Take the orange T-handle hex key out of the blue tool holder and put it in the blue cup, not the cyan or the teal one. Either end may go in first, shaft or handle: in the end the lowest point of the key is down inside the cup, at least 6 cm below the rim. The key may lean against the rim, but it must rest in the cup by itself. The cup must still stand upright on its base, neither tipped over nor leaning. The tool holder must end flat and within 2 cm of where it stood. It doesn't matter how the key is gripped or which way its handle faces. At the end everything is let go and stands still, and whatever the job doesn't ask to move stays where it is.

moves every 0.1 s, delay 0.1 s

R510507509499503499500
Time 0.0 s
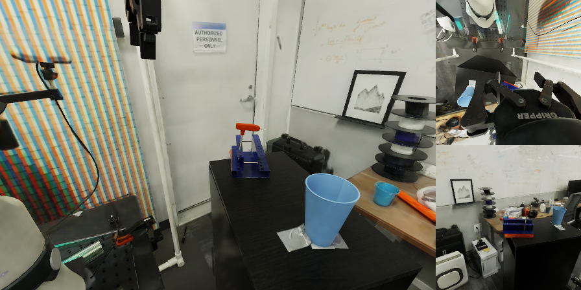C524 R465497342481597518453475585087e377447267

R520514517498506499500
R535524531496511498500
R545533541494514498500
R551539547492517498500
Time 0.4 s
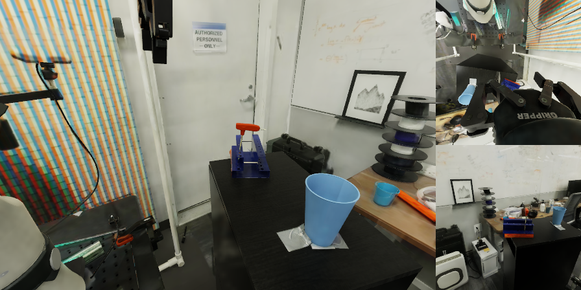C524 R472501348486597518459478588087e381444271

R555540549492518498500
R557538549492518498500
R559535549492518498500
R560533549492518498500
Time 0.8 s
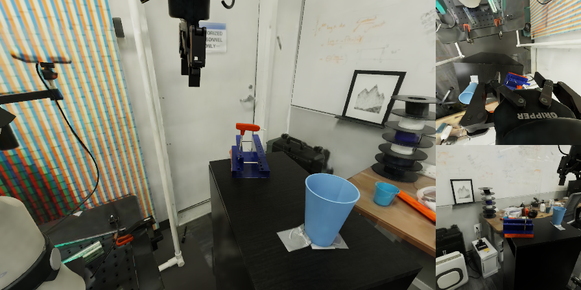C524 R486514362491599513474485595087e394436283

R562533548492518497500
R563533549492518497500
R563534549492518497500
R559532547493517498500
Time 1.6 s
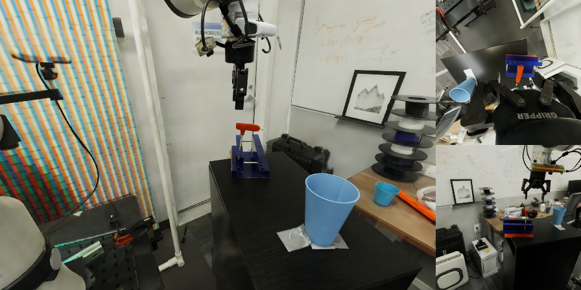C524 R514534386499600502503498600087e428435306

R528510521498506499500
R520504515499504499500
R513501510
R508498505
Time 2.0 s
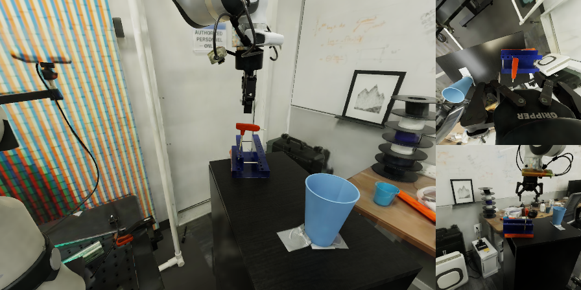C524 R520537391499600501507499600087e436437310

R505497503
R504497501
R503497501
R503498501
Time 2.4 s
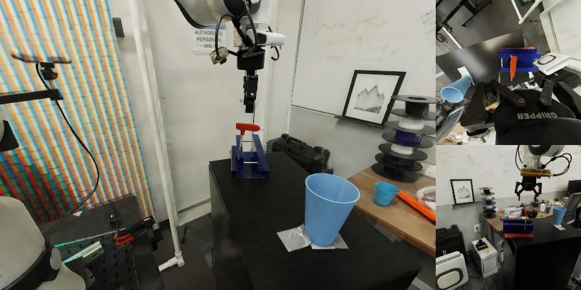C524 R521536391500600501508499600087e437437310

R502499500
hold
R501501498
R500501498
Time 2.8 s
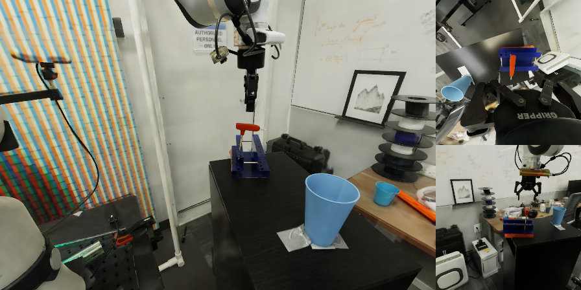C524 R521536392500600500509500600087e437437311

hold
R498499499
R498499499
hold
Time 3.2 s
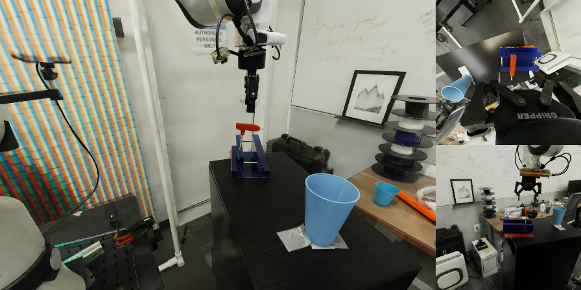C524 R521536392500600500509500600087e438437311

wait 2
R497513499
R495526498
R493535497
R493540497
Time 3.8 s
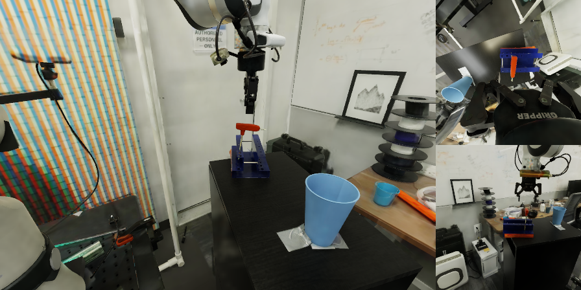C524 R520540391499600499508501600087e438438311

R494537498
R495531499
R497520500
R498511501501501497500
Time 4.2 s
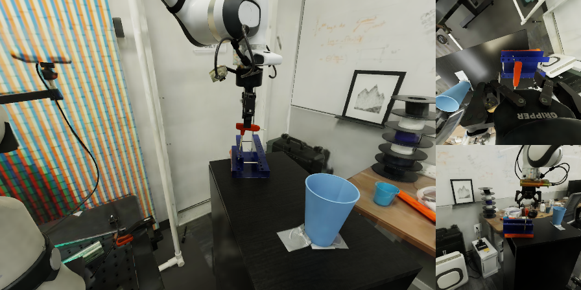C524 R519549390498600498508502600087e440439312

R499506501501501497500
R499503502502501497500
R499503502502500498500
R499504501
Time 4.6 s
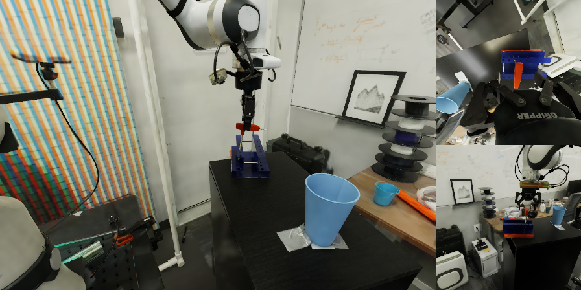C524 R519550390498600499509501600087e441439312

R498503500
R497502500
R498500499
R499498499
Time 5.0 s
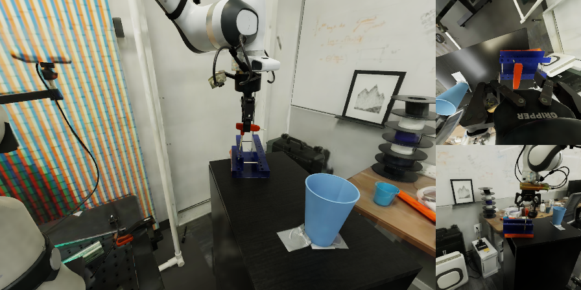C524 R519551391499600500508500600087e440439312

R500497498
R500497498
R500498498
hold
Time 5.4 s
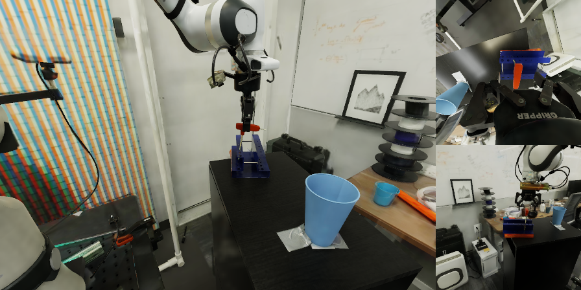C524 R519551390500600500508500600087e440438312

hold
hold
hold
R499501501500500500460
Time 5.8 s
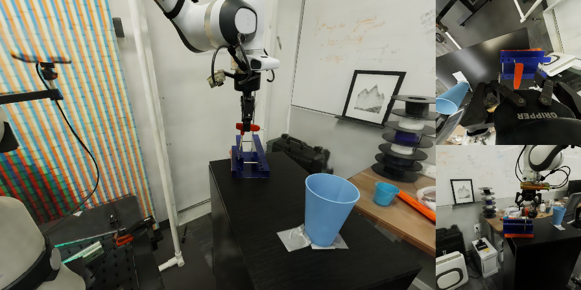C524 R519551390500600500509500600087e440438312

R499501501500500500460
R500500501500500500460
R500500501500500500460
R501500501500501500460
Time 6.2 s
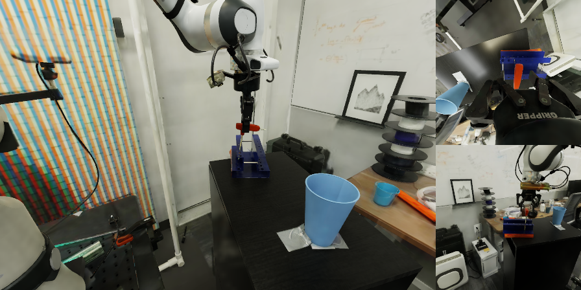C524 R518551390500600500508500600058e439438312

R501500501500501500460
R501500501500500500460
R501500501500500500460
R501500501500500500469
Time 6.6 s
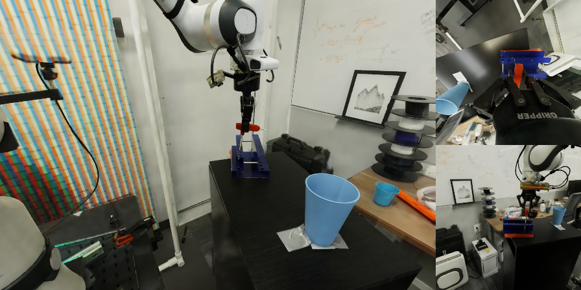C524 R518551390500600500509500600021e439438312

R501500501500500500478
R501500500500500500483
R501500500500500500483
R501500500500500500483
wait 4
R501493500
R501486500
R501475500
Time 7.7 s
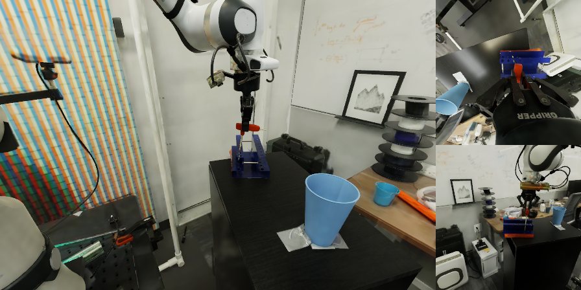C524 R519550390500600500509500600016e439438312

R501465500
R500454499
R499447499
R499437498
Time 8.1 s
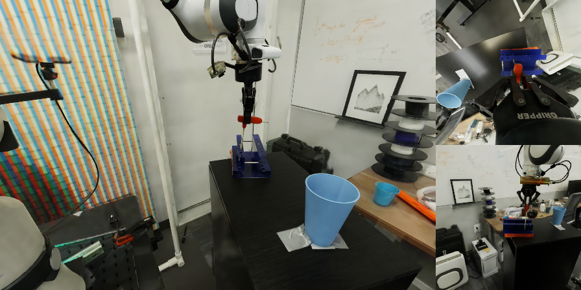C524 R520541391502600500510500599016e437437310

R498430497
R503428488
R508430479500498502490
R517445463500497503490
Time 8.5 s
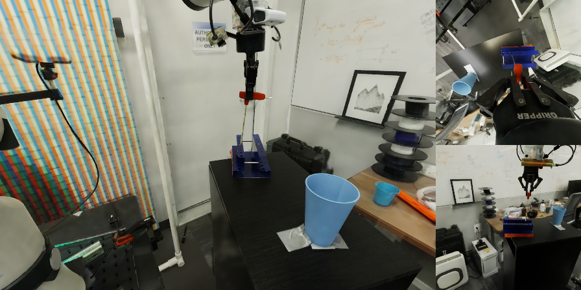C524 R522521389502600500511500599016e432436308

R523460450500497503490
R528478440500497503490
R530490435500497503490
R529497435500497503490
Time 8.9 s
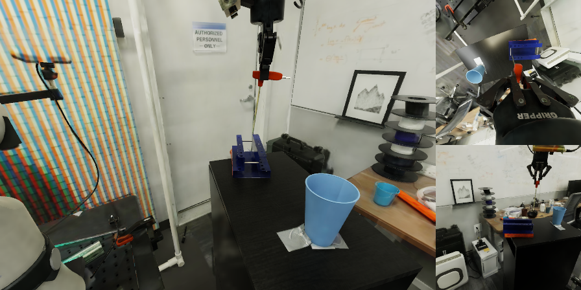C524 R531510373502600500511500599016e431435304

R528499435500497503490
R526500435500497503490
R525500436500497502490
R524500436500497502490
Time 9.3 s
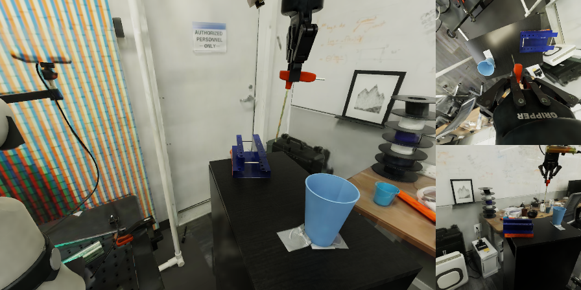C524 R542510353502600500511500599016e432434301

R525500437500497502490
R524500441500497502490
R524500446500497502490
R522501455500497502490
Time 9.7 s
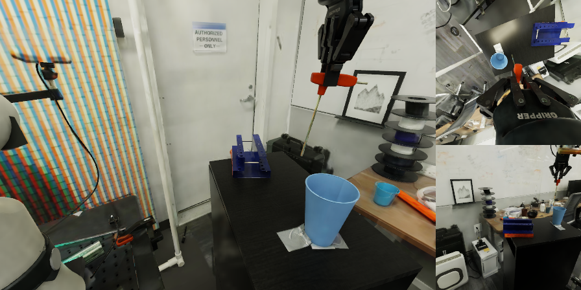C524 R549510334502600500512500599016e433434299

R522501462500497502490
R520501470500496502490
R518500475500496502490
R513500484500497502490
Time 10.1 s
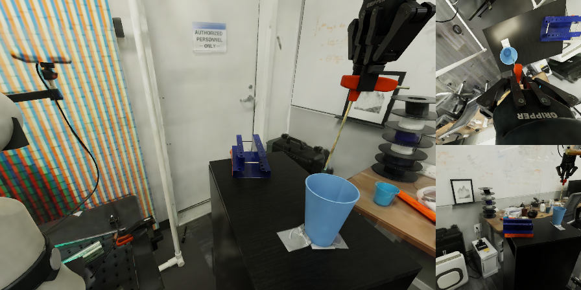C524 R555510323502600500511500599016e435435297

R508500492500497502490
R504500498500497502490
R502499500500497502490
R501499500500497502490
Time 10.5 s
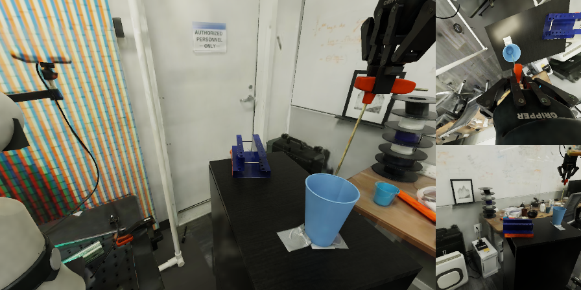C524 R557510321502600500511500599016e437435297

R501499500500497502490
R501500500500498502490
hold
hold
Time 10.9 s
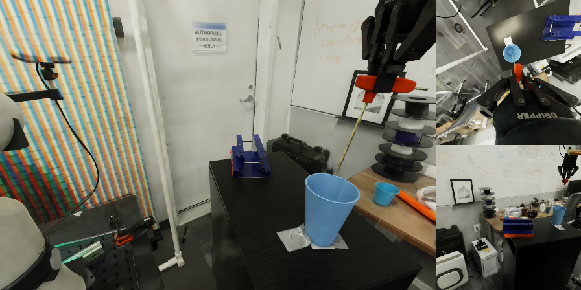C524 R557510320500600499509501600016e438436297

hold
hold
hold
hold
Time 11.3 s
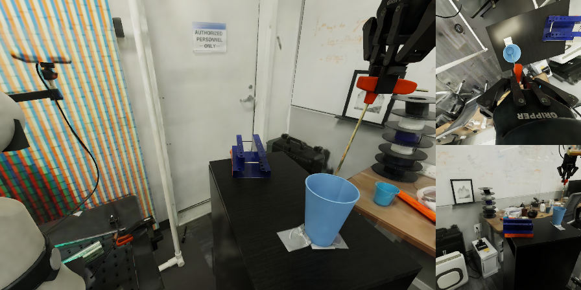C524 R557510321500600500509501600016e439436298

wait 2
R501514500501500502490
R503529500501500504490
R506551499501500507490
R508568499501500509490
R511576499501500510490
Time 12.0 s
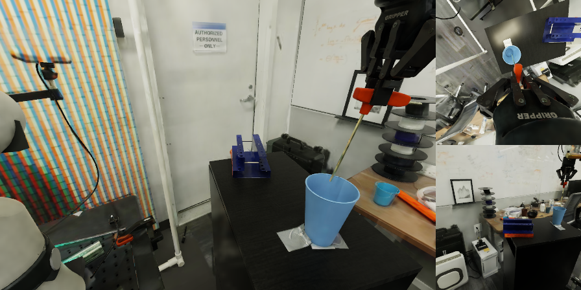C524 R557519321493600501509500600016e444438298

R513576499501500509490
R513565499501500507490
R514553499500499505490
R514538500500499503490
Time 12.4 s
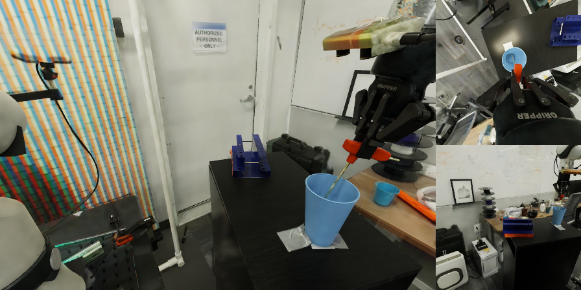C524 R558541321482598501509500600016e455443300

R513529500500500502490
R512521500
R511518500500500500490
R509512499
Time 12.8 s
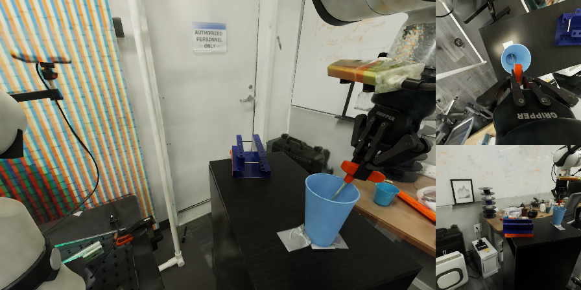C524 R560549321478597501509501600016e460446301

R508507499
R507504499
R506502499
R505502499
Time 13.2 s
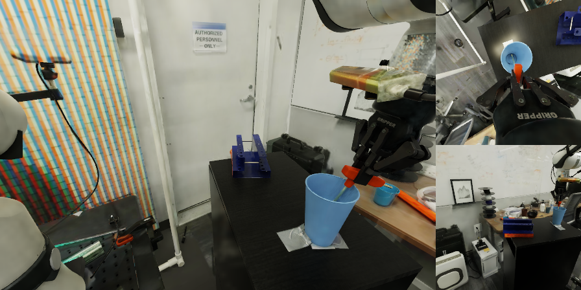C524 R561550321477597502509500600016e462447301

R505502499
R504502499
R503502499
R501502500
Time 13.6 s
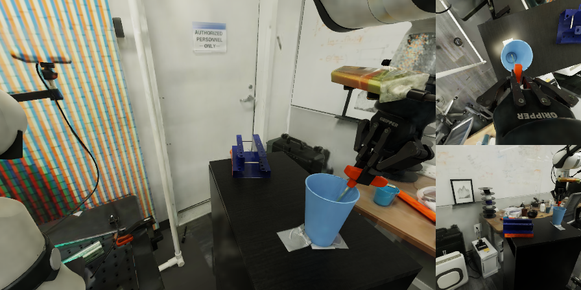C524 R562550320479598502509500600016e462447301

R500502501
R499501502
R499501502
hold
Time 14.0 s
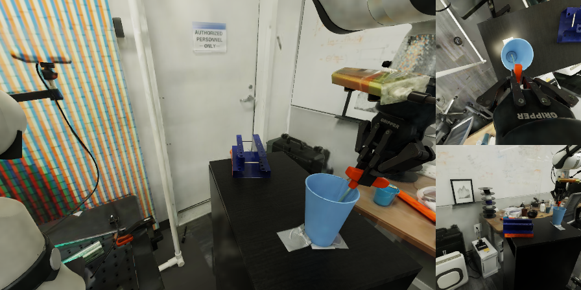C524 R562551321479598501509500600016e462447302

hold
hold
hold
hold
R499500500501500500540
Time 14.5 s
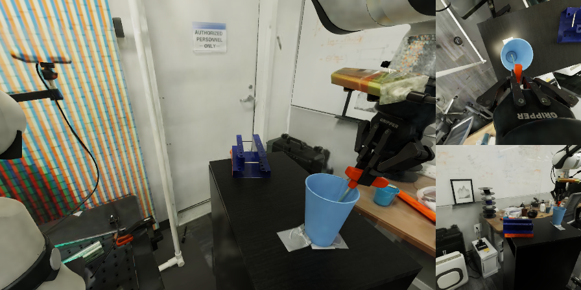C524 R562551321479598501509501600016e462447302

R499500500500500500540
R499500500500500500540
R499500499500500500540
R499493499500500500540
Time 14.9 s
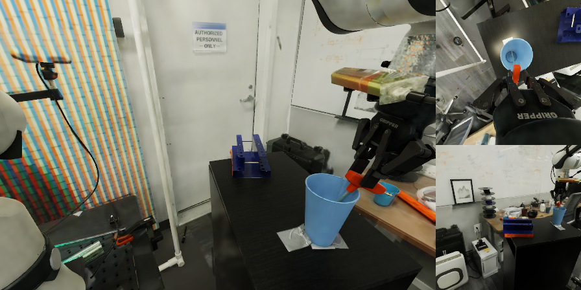C524 R562551321479598502509500600042e462447302

R499487499500500500540
R499477499500500500537
R499468499500500500529
R497458499500500501520
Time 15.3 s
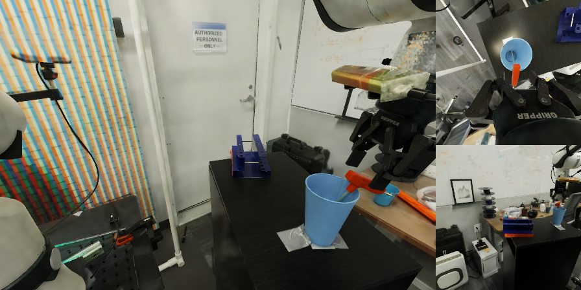C524 R563548321480598502509500600076e461447301

R496451499500500501511
R496453499
R496457499
R496471499
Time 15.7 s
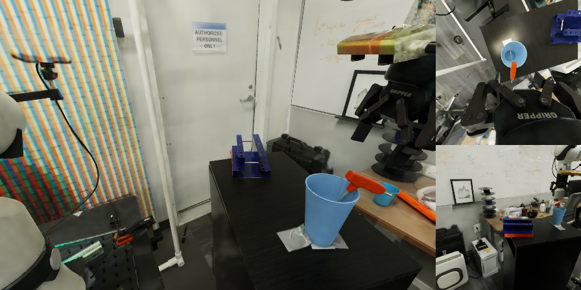C524 R563536321482598502508499600087e459445301

R496483499
R496492499499500503500
R496495498499500503500
R497495499499500503500
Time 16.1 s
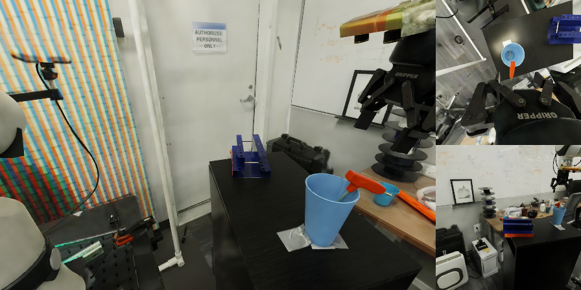C524 R563533321482598502508499600087e457444301

R497495499
R499496499
R501497499
R502499499
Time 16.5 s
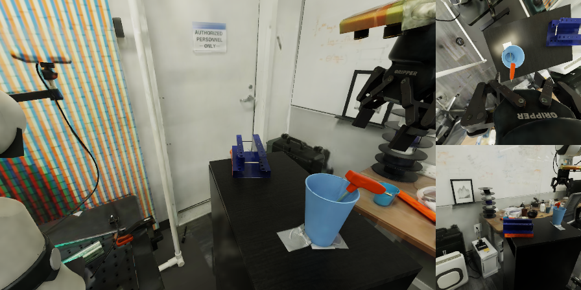C524 R561531321480598502508500600087e458444301

R502501499
R502502499
R501502499
hold
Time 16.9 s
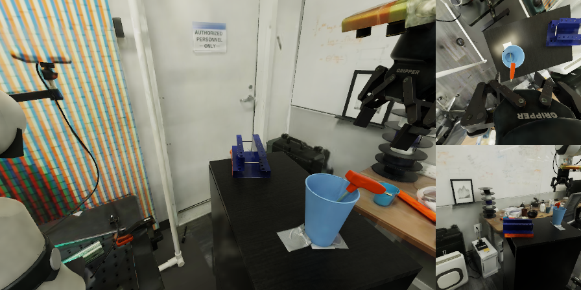C524 R562532321479598502508500600087e458445301

hold
hold
hold
hold
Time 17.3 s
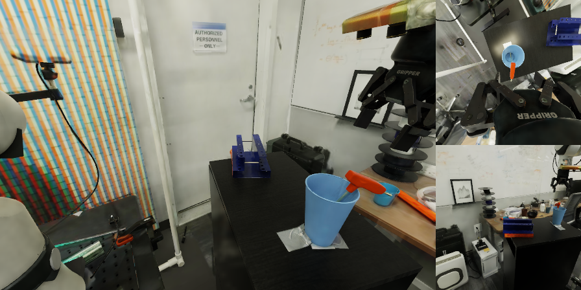C524 R562532321479598502508500600087e459445301

hold
hold
hold
hold
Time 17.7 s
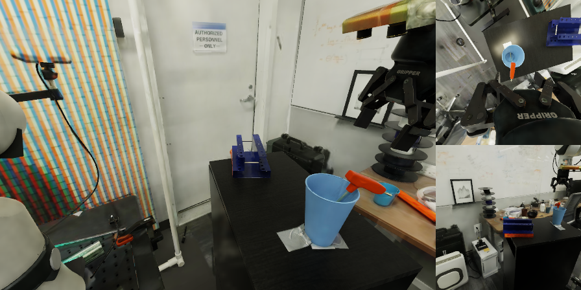C524 R562532321479598502508500600087e459445301

hold
hold
hold
hold
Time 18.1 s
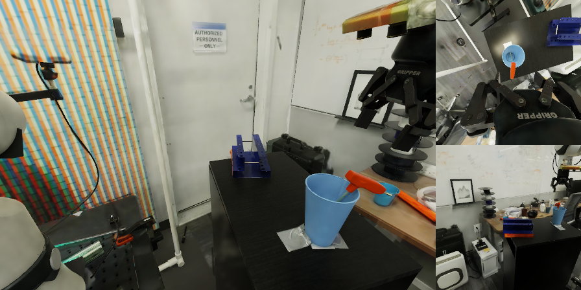C524 R562532320479598501508500600087e459445301

done
